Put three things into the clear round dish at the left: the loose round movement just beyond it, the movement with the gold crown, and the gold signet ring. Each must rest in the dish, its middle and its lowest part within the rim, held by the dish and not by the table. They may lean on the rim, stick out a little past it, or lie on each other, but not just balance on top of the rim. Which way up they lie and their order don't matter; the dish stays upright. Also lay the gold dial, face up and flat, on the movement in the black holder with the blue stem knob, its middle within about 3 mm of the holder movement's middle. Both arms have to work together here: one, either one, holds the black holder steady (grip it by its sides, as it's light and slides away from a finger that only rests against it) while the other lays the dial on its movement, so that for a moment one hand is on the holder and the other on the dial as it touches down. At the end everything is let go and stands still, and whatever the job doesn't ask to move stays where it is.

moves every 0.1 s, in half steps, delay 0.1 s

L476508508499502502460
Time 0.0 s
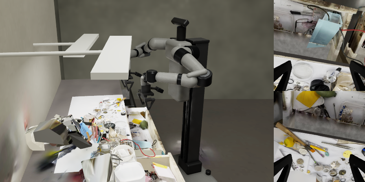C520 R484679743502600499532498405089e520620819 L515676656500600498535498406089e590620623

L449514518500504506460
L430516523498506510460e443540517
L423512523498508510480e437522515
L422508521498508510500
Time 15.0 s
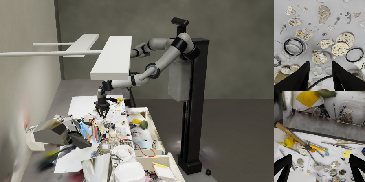C520 R484679743502600499532498405089e520620819 L445704678500600498564499423034e525622666

hold
hold
L499508502
L499512502
L502514505
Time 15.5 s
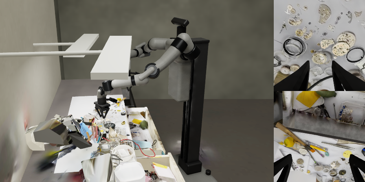C520 R484679743502600499532498405089e520620819 L445705678500600499564499423034e524622667

L500508506
L499506502
L499508504
L501510504
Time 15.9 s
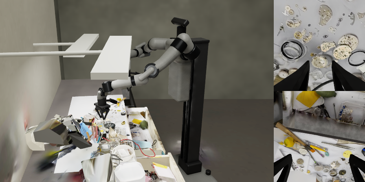C520 R484679743502600499532498405089e520620819 L445707678500600499564499423034e524623669

L502512507
L501506504
hold
hold
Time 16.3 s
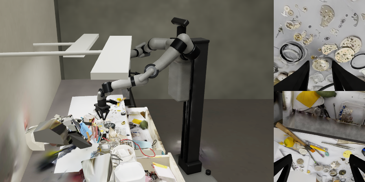C520 R484679743502600499532498405089e520620819 L445708679500600499564499423034e523623670

hold
hold
L502500501501500498466
L500500500501500498466
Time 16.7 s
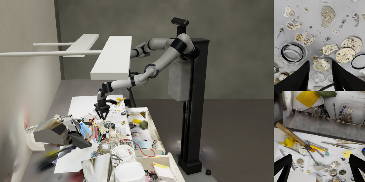C520 R484679743502600499532498405089e520620819 L445708679500600499564500423021e523623670

L500500500500500500480
L501500503500500500481
L499500496500498500481
L496492492
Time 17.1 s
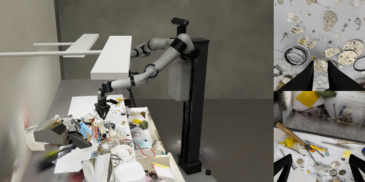C520 R484679743502600499532498405089e520620819 L445708680500600500563500423020e523623670

L499486497
L506466496500496500490
L506444483499492502490
L524454451495486502490
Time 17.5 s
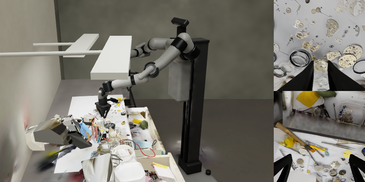C520 R484679743502600499532498405089e520620819 L447704682501600502564501423020e526620664

L542474437496480501490
L565498434499478497490e571512405
L544506450499484497490e549516441
L543506463499486497490
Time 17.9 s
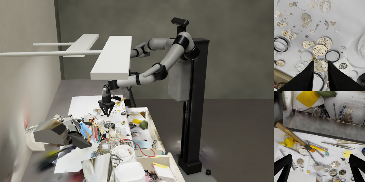C520 R484679743502600499532498405089e520620819 L455701670500600500573500432020e536618649

L548502467501482498490
L554500462501484498490
L543502458498486499490
L538506471501488498490
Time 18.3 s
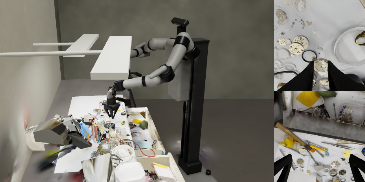C520 R484679743502600499532498405089e520620819 L464701663500600498580499440020e544618641

L531506486503490499490
L526504488502492501490
L524506487500492500490
L519506490501494498490
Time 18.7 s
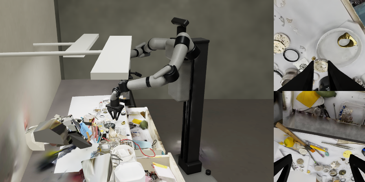C520 R484679743502600499532498405089e520620819 L468701660500600499583499445020e549617637

L511504498
L507506505
L504510508
L504512508
